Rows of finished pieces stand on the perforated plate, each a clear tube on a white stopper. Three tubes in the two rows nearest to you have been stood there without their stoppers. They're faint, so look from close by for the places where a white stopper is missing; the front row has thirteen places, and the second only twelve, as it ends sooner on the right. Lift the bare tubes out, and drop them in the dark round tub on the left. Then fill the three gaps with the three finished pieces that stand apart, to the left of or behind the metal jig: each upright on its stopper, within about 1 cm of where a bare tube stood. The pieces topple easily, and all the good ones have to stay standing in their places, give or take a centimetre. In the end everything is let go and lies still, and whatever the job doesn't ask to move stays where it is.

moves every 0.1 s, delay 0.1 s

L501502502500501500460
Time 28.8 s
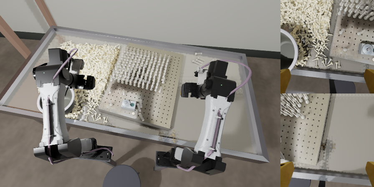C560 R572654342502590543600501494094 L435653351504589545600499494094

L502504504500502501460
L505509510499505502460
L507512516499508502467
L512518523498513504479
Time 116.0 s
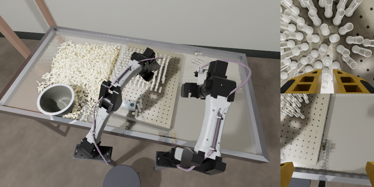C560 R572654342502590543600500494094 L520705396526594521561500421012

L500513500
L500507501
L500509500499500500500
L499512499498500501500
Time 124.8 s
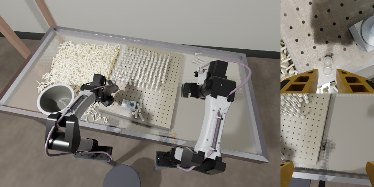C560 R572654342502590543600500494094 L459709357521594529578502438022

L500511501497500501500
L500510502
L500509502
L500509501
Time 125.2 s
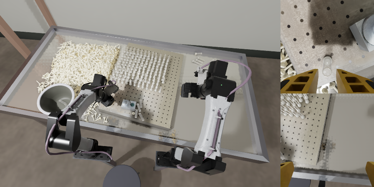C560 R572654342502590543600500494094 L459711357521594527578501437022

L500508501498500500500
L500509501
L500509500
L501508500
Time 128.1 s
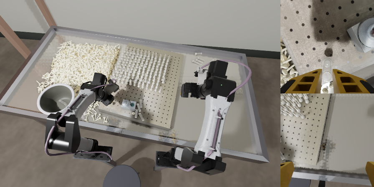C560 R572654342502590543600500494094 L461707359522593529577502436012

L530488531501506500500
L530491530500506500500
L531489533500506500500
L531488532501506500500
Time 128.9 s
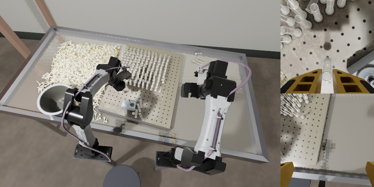C560 R572654342502590543600500494094 L478705379524595521568499427012

L527492524501507499500
L524492521502506499500
L522493518502506499500
L518493512502505499500
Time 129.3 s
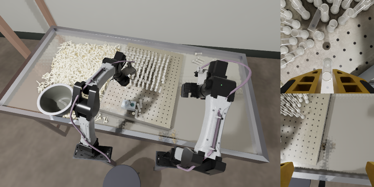C560 R572654342502590543600500494094 L483705387525595518565498424012

L514496510502504499500
L511498508502503499500
L510499508502503499500
L510499508502502499500
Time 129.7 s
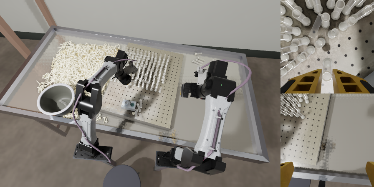C560 R572654342502590543600500494094 L485706389525595517563497423012

L510499510503502499500
L510498511503502499500
L510497510503502499500
L509495508503502499500
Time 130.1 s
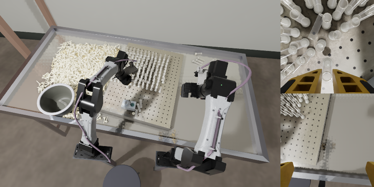C560 R572654342502590543600500494094 L485709391525595516563497423012

L508493507503502499500
L508492506504502499500
L508492506504502499500
L507494504503502499500
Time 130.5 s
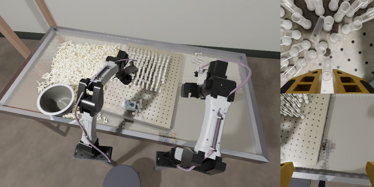C560 R572654342502590543600500494094 L486709392525595517563497423012

L505495502
L503497501
hold
hold
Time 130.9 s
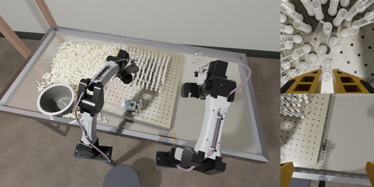C560 R572654342502590543600500494094 L487707393526595519562498422012

hold
L500501501
L499502502
L498504502499499500500
L497506502
L496507503
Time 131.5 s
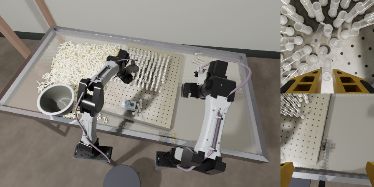C560 R572654342502590543600500494094 L488707393526595519562499421012

L496508504
L496507504
L496506503
L496505503499498500500
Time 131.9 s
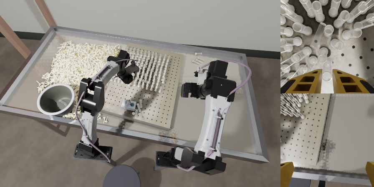C560 R572654342502590543600500494094 L488709394526595519562498421012

L495505502
L495505502
L495505502
L494505502
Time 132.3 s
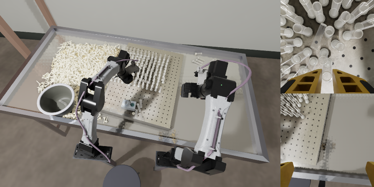C560 R572654342502590543600500494094 L488709394526595519561499421012

L494505502
L494504502
L495503502
L495502501
L497501501
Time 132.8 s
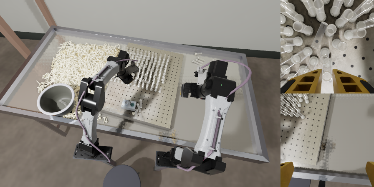C560 R572654342502590543600500494094 L487710394526595518562498422012

hold
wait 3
L499501500
L498501501
L498500502500499500500
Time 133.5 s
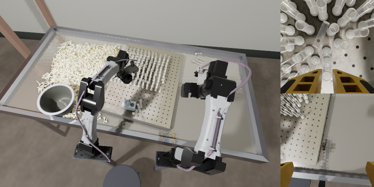C560 R572654342502590543600500494094 L487711395526595518563498422012

L498500502
L498499503
L498498503501499500500
L498498504
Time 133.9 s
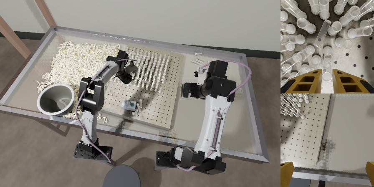C560 R572654342502590543600500494094 L486711395526595518563498423012

L498498504502499500500
L498497504
L498498503
L498499502
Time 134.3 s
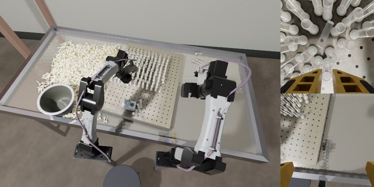C560 R572654342502590543600500494094 L485711396526595519564498423012

L498499502
L498498502
L499498502
L499498502
L500498502
L500498501
hold
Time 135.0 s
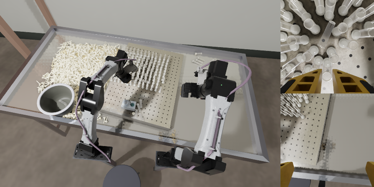C560 R572654342502590543600500494094 L485711396526594520564498423012

hold
hold
L499499501
L498500501501500500500
L498500501
L498501501
L498501500
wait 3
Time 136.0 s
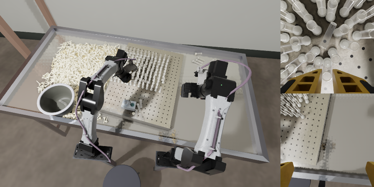C560 R572654342502590543600500494094 L485710397526594521564499423012

L499501499
L499501498
L499502498
L499502498
L499502498
hold
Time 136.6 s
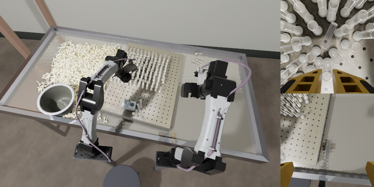C560 R572654342502590543600500494094 L485711397526594521564499423012

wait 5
L501498498
L502498495499500500500
L502494495
L503490495
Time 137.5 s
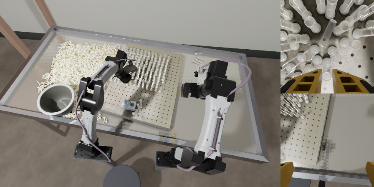C560 R572654342502590543600500494094 L484712396526595520564498423012

L503486495501500500500
L503482497503500499500
L503476497504500499500
L503472497505501498500
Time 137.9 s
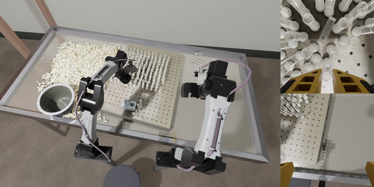C560 R572654342502590543600500494094 L484711396525595519564498423012

L503469497506501498500
L503468496506500498500
L503468495505500498500
L503467495505500498500
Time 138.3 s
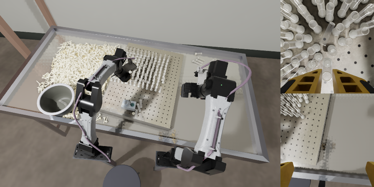C560 R572654342502590543600500494094 L484705395527594523564501423012

L503465497506501498500
L504462500508502498500
L505466509508506498500
L507470518507510499500
